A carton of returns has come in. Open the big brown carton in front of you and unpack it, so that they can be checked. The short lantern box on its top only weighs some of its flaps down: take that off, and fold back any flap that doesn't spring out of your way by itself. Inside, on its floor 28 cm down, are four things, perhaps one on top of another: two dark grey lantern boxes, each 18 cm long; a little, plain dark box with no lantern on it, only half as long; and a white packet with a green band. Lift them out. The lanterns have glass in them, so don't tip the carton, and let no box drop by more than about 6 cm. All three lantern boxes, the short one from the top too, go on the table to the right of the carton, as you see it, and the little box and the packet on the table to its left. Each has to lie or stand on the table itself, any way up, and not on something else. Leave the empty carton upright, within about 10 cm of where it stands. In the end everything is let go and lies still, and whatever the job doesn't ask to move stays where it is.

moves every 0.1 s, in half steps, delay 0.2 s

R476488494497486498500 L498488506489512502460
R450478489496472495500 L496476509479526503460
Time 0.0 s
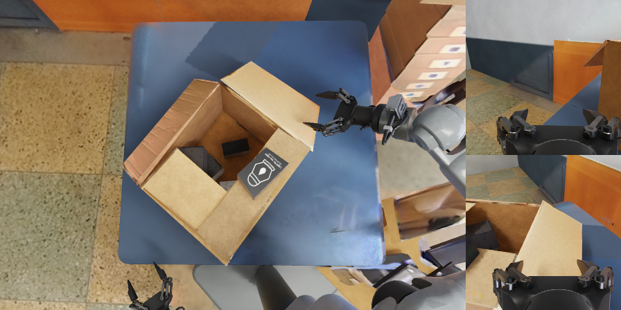C579 R552704321427560534544503590090e664659225 L431739210446529579583500556089e520715078

R436470492497466493500 L490456512478530507460
R433470490495464492500e464456596 L490458512477530509460
R430470490494464494500e457458599 L491460513477530509460e366478479
R431476488494464491500 L488460514478530507466e356466482
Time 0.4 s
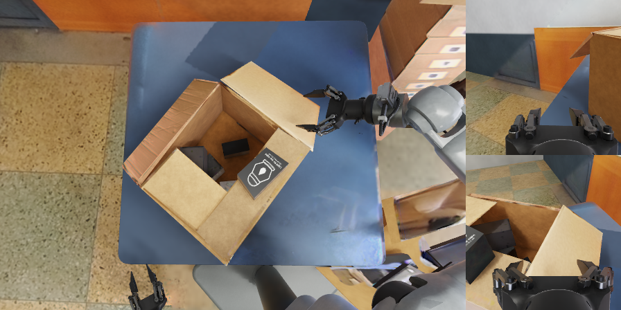C579 R543699318424563517526505596090e661656237 L431736211460541582591509540041e505714075

R431474488495464492500 L491464513478530507483
R427468491494464494500 L488464511477530509500
R428470489494464494500 L488468511476530508500e302340478
R427468488494462494500 L486472507473530509500e325330500
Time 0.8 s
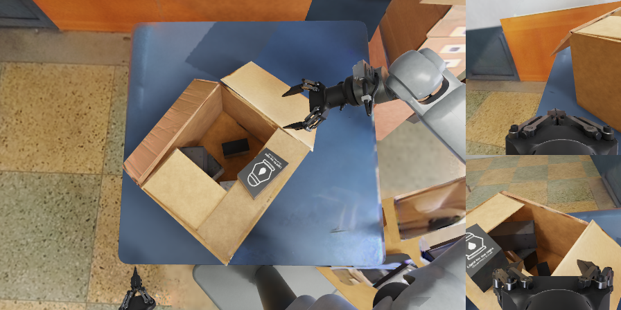C579 R530694314426568494500509600090e650651256 L430728214477553582597517516000e476705072

R434468483493462496500 L487474508474530507500
R438468481495462497500 L487472508476528508500
R452472475500464493500 L485472509476528508500e416386545
R459474468504464491500 L486472507474530507500e433410547
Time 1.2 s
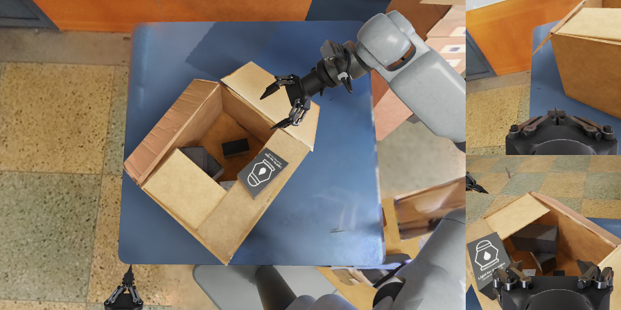C579 R519689311435570471474515595090e635650272 L429722216493566575597522490000e444677073

R472478458514472485500 L484470506471532507500e441424554
R489478455526476479500e476410504 L478462505467534510500e438414569
R498472444532476480500 L472456503462538511500e433386585
R509482442532478480500 L467448503458544513500e432382601
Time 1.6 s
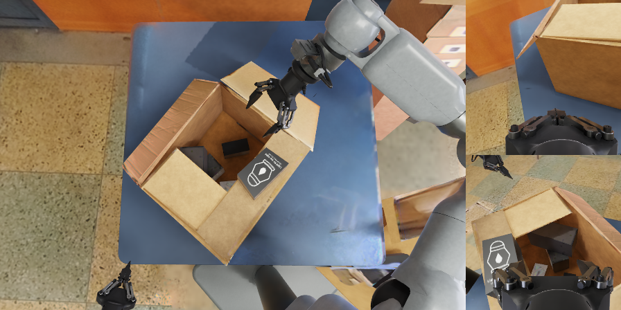C579 R513686303449577462456515588090e624640279 L430718218503574567593522471000e432662081

R516488436529478481500 L459442497454548515500e434380612
R521490439528480480500 L450438496453546517500e443382616
R514492461518488488500 L449448493466530516500e464404584
R514492468515490491500 L458460501480516513500e483434556
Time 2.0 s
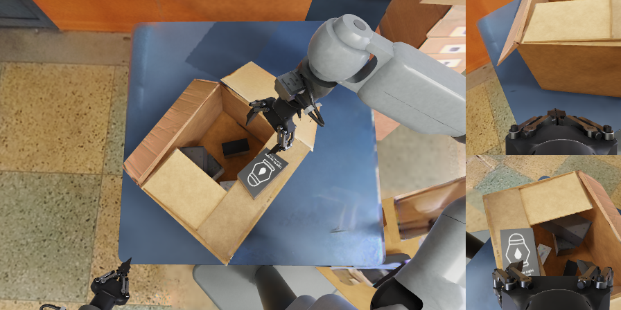C579 R515684292467590473444504582090e623628277 L431713220516585551583517447000e423652094

R516498468517490489500e502456482 L483482501484514506500
R513496465517488489500e498450482 L491484506488514504500
R510494473514492490500 L491486506490510501500
R505496484506496494500 L495492504494506501500
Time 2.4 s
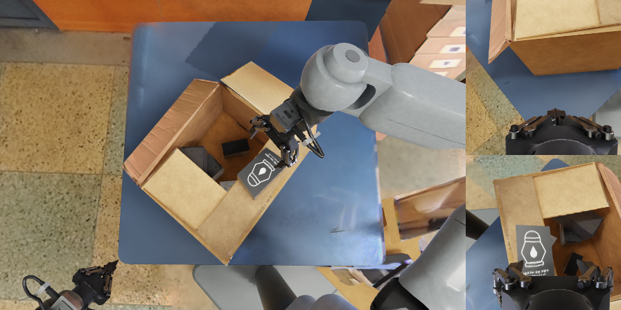C579 R518683285476595481437499578090e623621274 L426706220516593534572513432000e418639107

R504504491504496498500 L493492503494506501500e501466520
R504510493504498498500e499466483 L496492502492510502500e501458524
R504512491505498496500e498456477 L492490502491510503500
R509508494508498495500 L493490503492508502500
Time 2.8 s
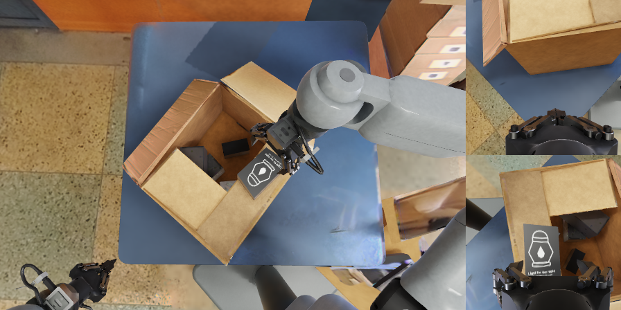C579 R519684281480597485435498576090e622616273 L425704221517594528567509427000e418634112

R505508492505496496500 L493490503493508503500
R505510492505496496500e495470485 L493490503493508503500e505460525
R503508495e494462480 L496494502494504501500e508456520
R504500498 L492498502
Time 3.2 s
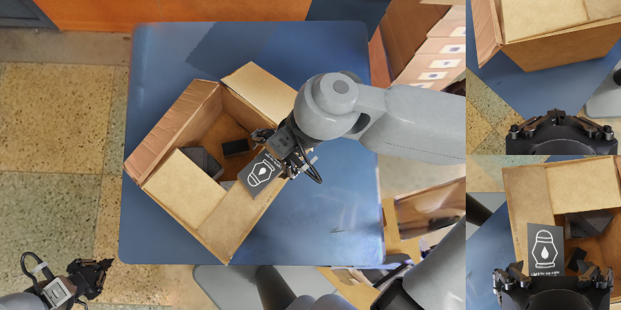C579 R520686279482598487433497574090e622611270 L425702221518596521562506422000e418629118

R501498503 L496500499
hold
hold
hold
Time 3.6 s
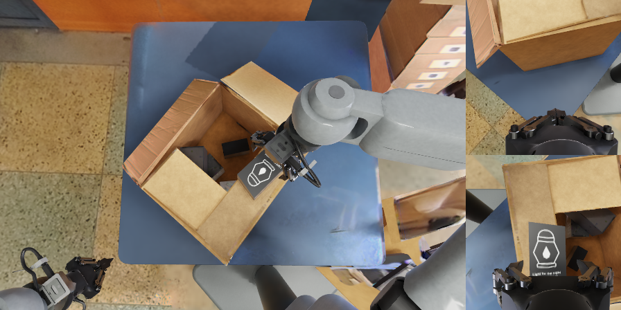C579 R521686279483598489433497574090e621607268 L424702221517597519561505421000e419624120

R501526498
R501550496
R502562489
R499556490e486480496
R498546492e483468489
R506524499
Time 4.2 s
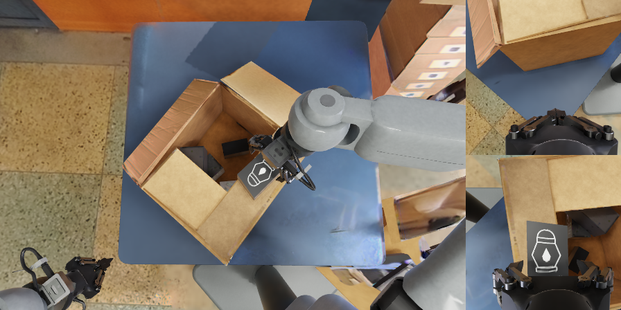C579 R520695278482598489432496574090e621608269 L424701221517597520561505421000e419624120

R502518497
R498520496e486478493
R499524494e482474491
R503518499
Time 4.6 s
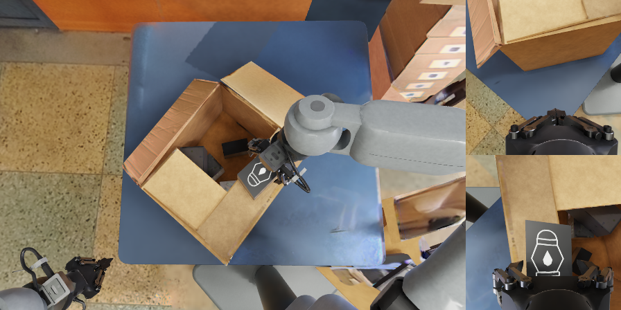C579 R519701278482598489433496574090e619605268 L424701221517597520561505421000e419624120

R499514497
R501516496
R501518496e484478492
R499516497e480472490
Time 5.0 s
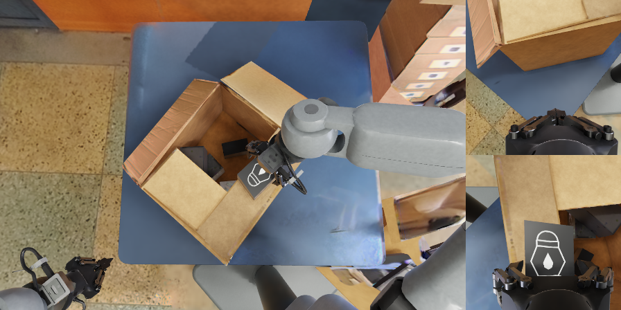C579 R519704277483598489433496574090e616601267 L424701221517597520561505421000e419624120

R504508501
hold
hold
hold
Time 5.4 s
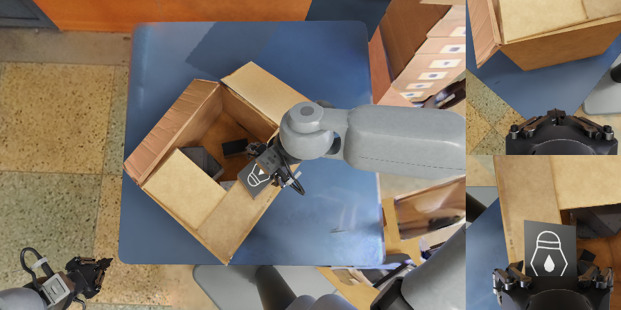C579 R519706277483598489433497574090e614599266 L424701221517597520561505421000e419624120

hold
R500500500500498500460
R500500500500498500460
R500500500500500500460
R499502502500500500460
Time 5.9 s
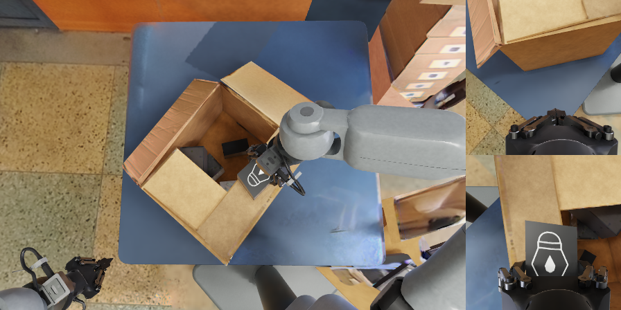C579 R519706277483598488432497573076e614599266 L424701221517597520561505421000e419624120

R499502502500500500460
R500502500500500500460
R501472503
R501442506
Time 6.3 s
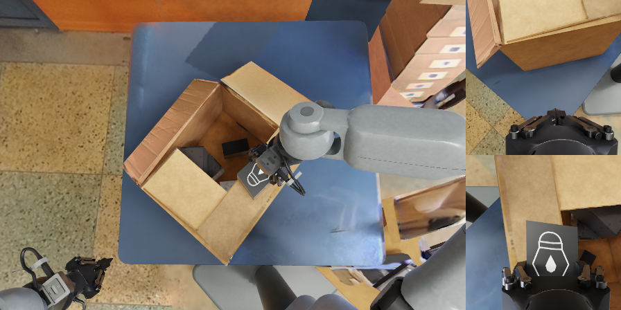C579 R519706277483598488432497573071e614598266 L424701221517597520561505421000e419624120

R509426530
R520428549502498501490e516476468
R525442560e513480473
R528454559502498501490
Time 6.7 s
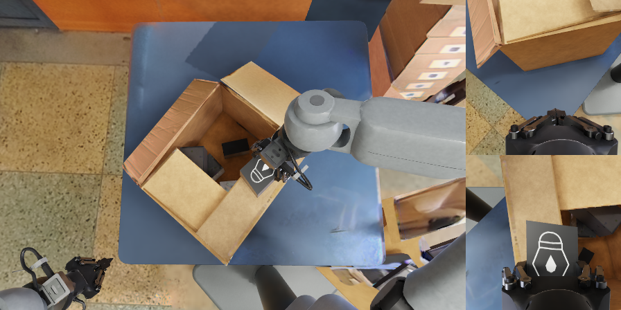C579 R521697279484598487431498573071e616596263 L424701221517597520561505421000e419624120

R531464559
R531468559
R533474560e503490488
R535480559502498501490e497484486
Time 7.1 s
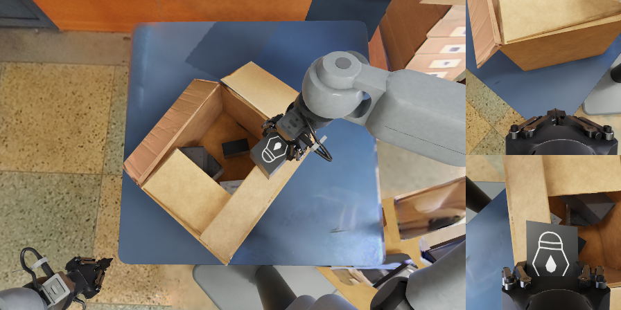C579 R528688291485598487430498571071e618594260 L424701221517597520561505421000e419624120

R539486561
R539490561504498501490
R539498561505498503490
R539502557e501496496
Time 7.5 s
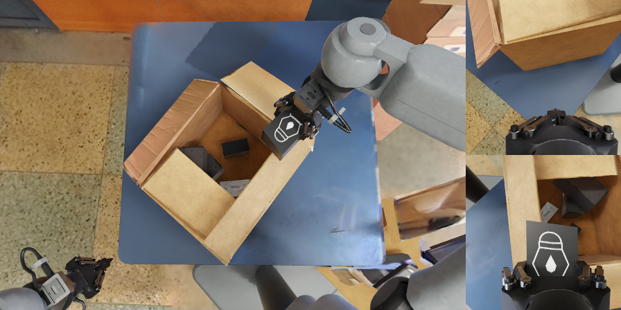C579 R535685302485598488429497570071e619593259 L424701221517597520561505421000e419624120

R539504557503500502490e493490496
R543502562506500499490
R542502561504498501490
R543504559
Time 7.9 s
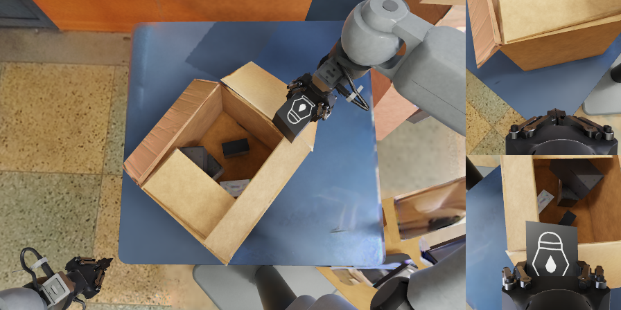C579 R543686314483598491428494569071e619594259 L424701221517597520561505421000e419624120

R544506557503500499490
R541506558503498499490e494508513
R539508557502498501490
R541512558504500501490
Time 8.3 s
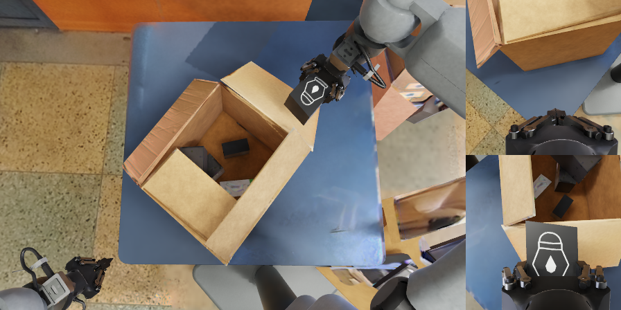C579 R551687326483598493426492567071e620597261 L424701221517597520561505421000e419624120

R542518556
R539522554503498502490
R540530552504498501490
R538536548504498501490
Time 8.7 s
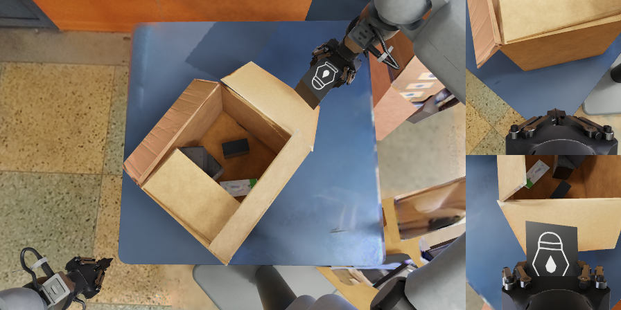C579 R559689338483598495425490566071e619600264 L424701221517597520561505421000e419624120

R536544540500498500490
R534550536
R527558532496498499490
R522562524494498498490
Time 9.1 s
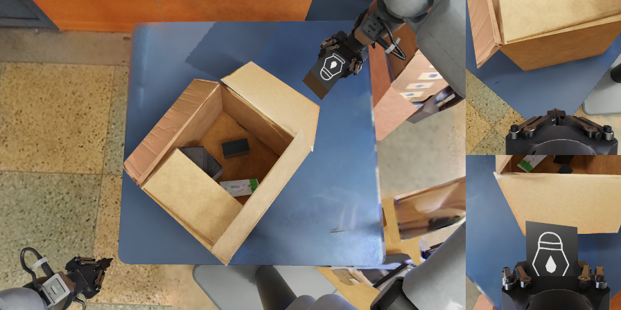C579 R566697347483598497424489564071e618605269 L424701221517597520561505421000e419624120

R518568516494498498490
R517568511494498498490
R513570506
R509570501495498497490
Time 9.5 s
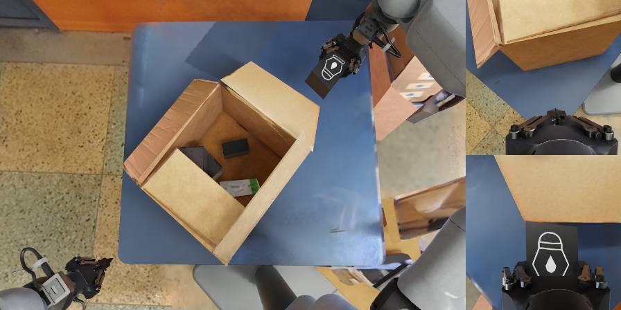C579 R571709352484598493423491563071e615611274 L424701221517597520561505421000e419624120

R508570495494498498490
R505570496494498498490e492538519
R506570494494498498490
R504572493
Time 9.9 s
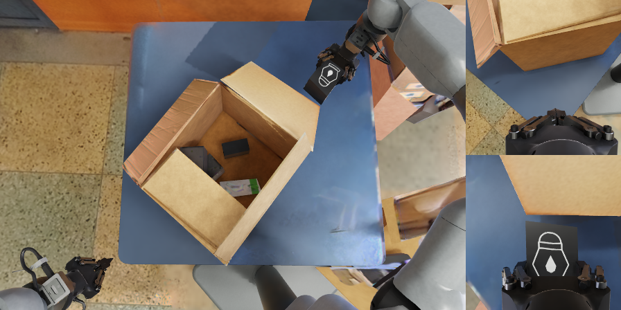C579 R572723352485598490422494563071e612616278 L424701221517597520561505421000e419624120

R508572495497498498490
R507572493495498497490
R506572494493498496490
R503570495492496497490e480552520
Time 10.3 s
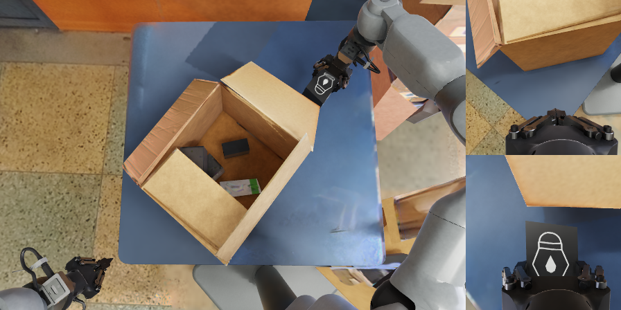C579 R573738351486598487422497562071e609624282 L424701221517597520561505421000e419624120

R503570495e489552517
R500572493
R501572491
R501570491
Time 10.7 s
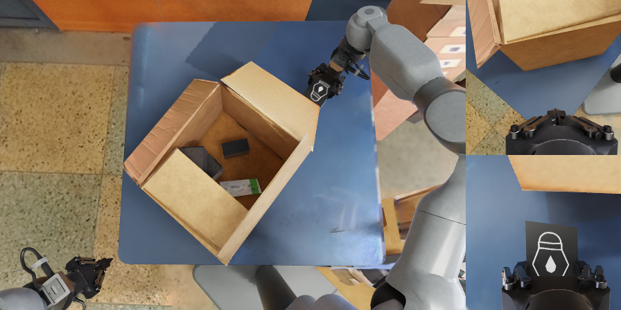C579 R573752350487598484421499561071e605632286 L424701221517597520561505421000e419624120

R502542494e499530504
R501536496e502532504
R493540500
R501544496
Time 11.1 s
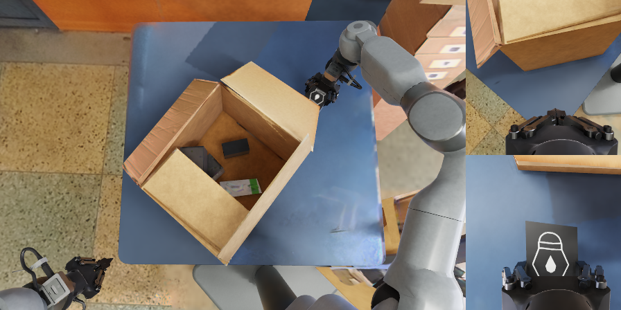C579 R573763349488598483420500560071e602638288 L424701221517597520561505421000e419624120

R502526497
R497518498
R496518499
R496520499e504522501
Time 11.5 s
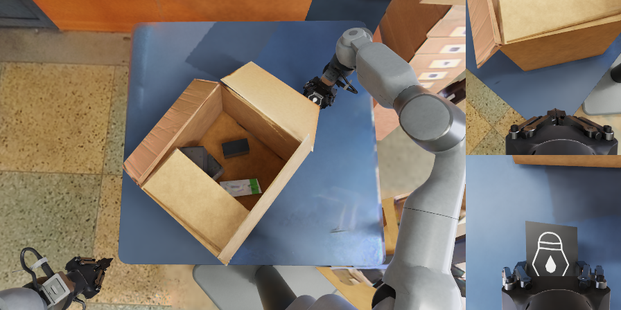C579 R574770349488598483421500561071e601643289 L424701221517597520561505421000e419624120

R497516501e508522498
R498514499
R503514499
R502514501
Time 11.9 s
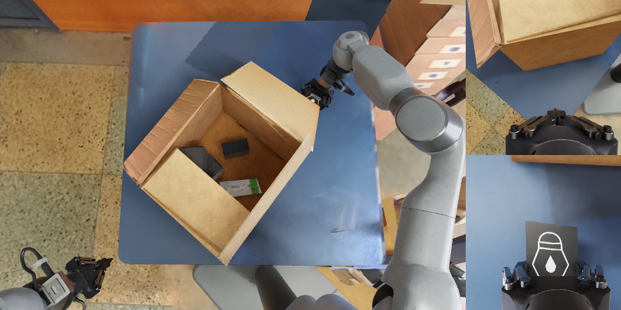C579 R573774348487598483420500560071e601646289 L424701221517597520561505421000e419624120

R499514502
R496508499
R496502499e507508497
Re508506498
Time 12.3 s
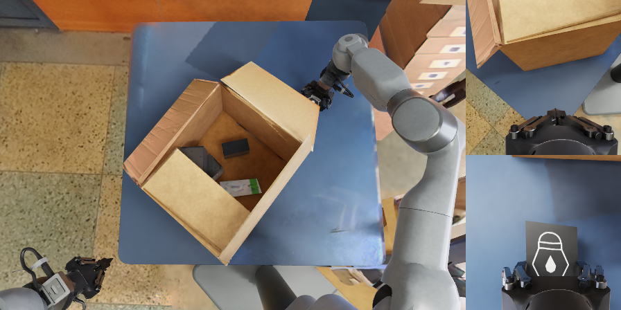C579 R573777348488598483421500561071e600648289 L424701221517597520561505421000e419624120

hold
hold
hold
R500498500500500500520 L527500506501504498500
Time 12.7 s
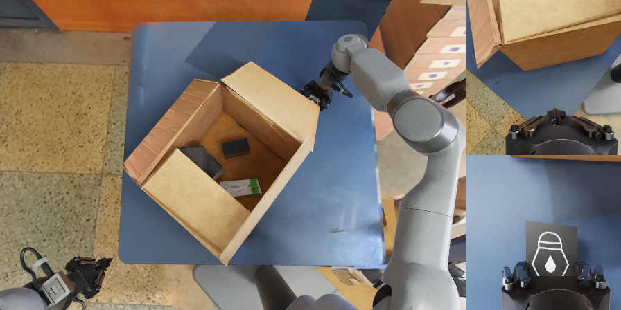C579 R573777349487598484420500561070e601649289 L424701221517597520561505421000e419624120

R500498500500500500520 L556498510501508496500
R502500501500500500517 L574498510502510494500
R501500503500500500506 L573500512501510496500
L573502509501510496500e507474519
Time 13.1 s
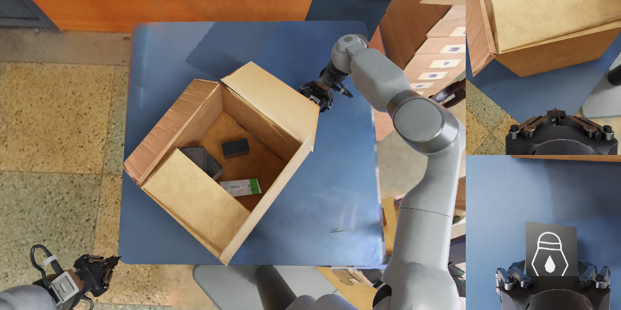C579 R573777348487598483420500561086e601649289 L431701223520596520559504419000e419624121

Re511508498 L574500510501510496500e507468519
Re512508496 L568500506501510496500
L571500508501510496500
R504498501 L573500509501510496500
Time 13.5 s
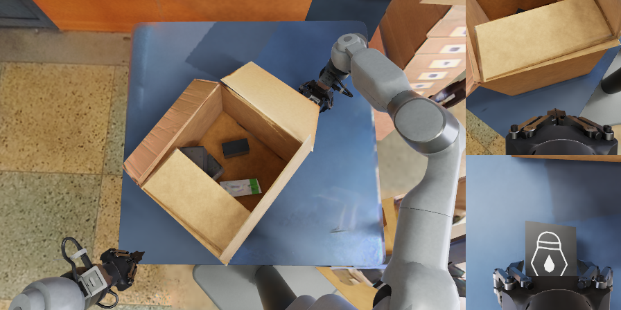C579 R572777349487598483420500560089e602650289 L445701225525595519554503416000e419620125

R503496499 L574500510501510496500e507478526
R500494500 L573500509501508496500e509474527
R499492502 L569500507501510496500
R499464502 L569500507501510496500
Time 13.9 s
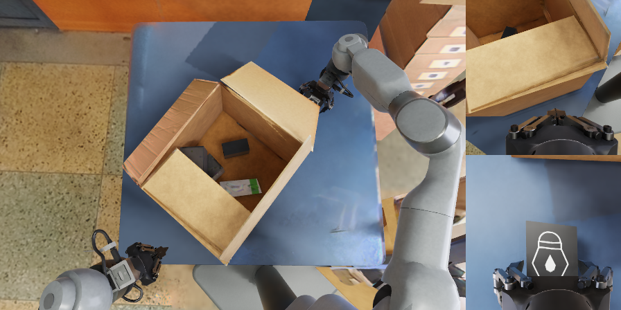C579 R573777348488598483420500561089e603649288 L460701228529594518549502413000e420618130

R499438502 L572498511501510496500
R491426506e543476485 L573498509502510494500e513472535
R491428506e540482486 L573500509502510494500e518466535
R483430508 L568500502501508498500
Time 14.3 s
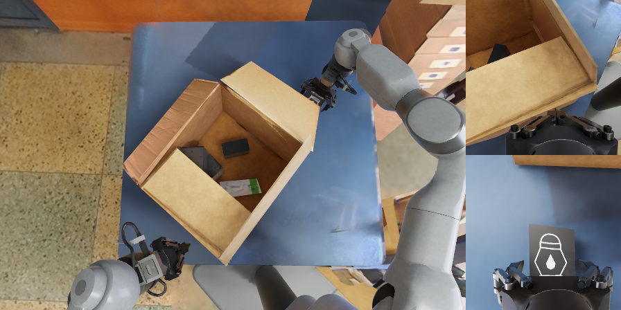C579 R574769348489598483420502560089e606646287 L475700230534592517543501410000e421616137

R483430511 L570498498501508498500
R478430512 L574496493499506497500
R475430512499500504500 L573496490e525462528
R472430513 L572494485e530452524
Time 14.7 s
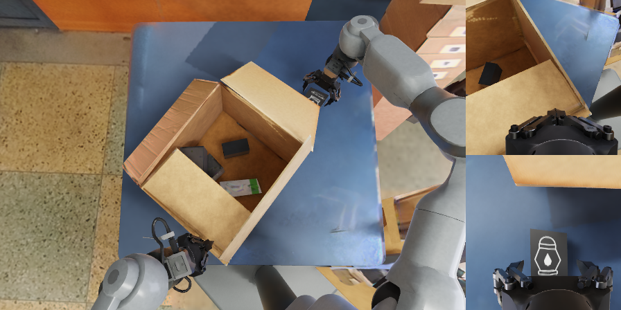C579 R572756349488598482420501561089e611642285 L489700232537591516539500408000e424611143

R475432517 L564496479
R470430516499500504500 L565504473
R470430516 L567508470e521472519
R472432517 L565518463e524470518
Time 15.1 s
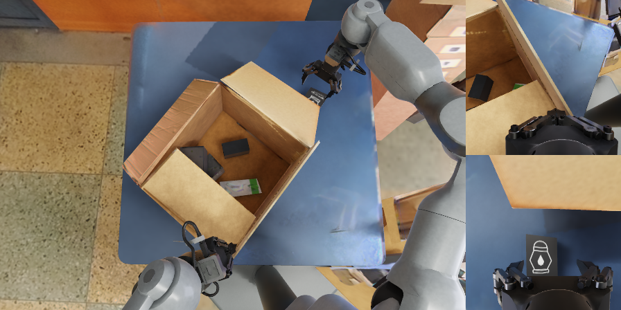C579 R568743350487597481421501561089e611638285 L503699229538591516539500408000e428605148

R470432514e477468502 L555526460
R469432511501498503500e476466501 L549540458
R476432511499498502500 L546548459e517486528
R472436506 L535558465e523484534
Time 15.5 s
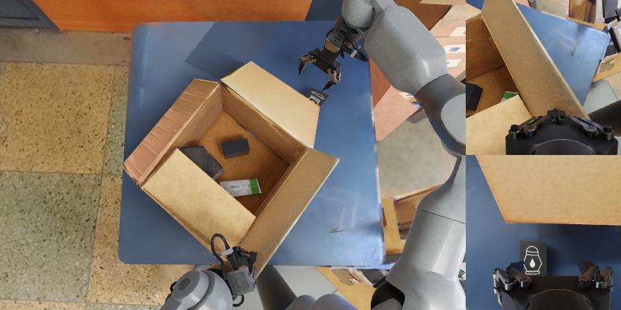C579 R562730352485597480421500561089e607633286 L515702224537591517539501408000e431601153

R473436501 L519566474
R469438492500498500500 L512572482
R468442486 L508574484e514510548
R470448480498498499500 L489532473497498501500e518476502
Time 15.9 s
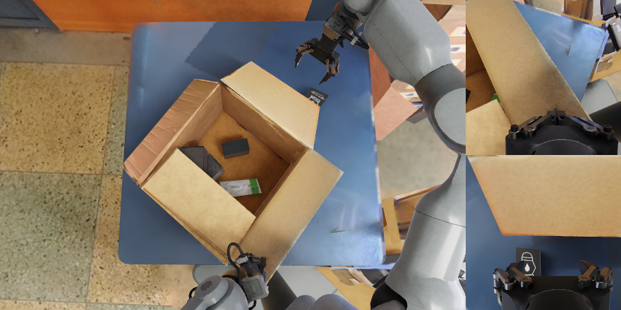C579 R556718352482596479421499562089e600624285 L521714219537591517538501408000e434600159

R461448472496498502500 L466490461497496505500
R464458464493498503500 L464466464499496504500
R461466458490498505500 L466462464499496504500e519446427
R465476451490496505500 L468458465499496502500e530438424
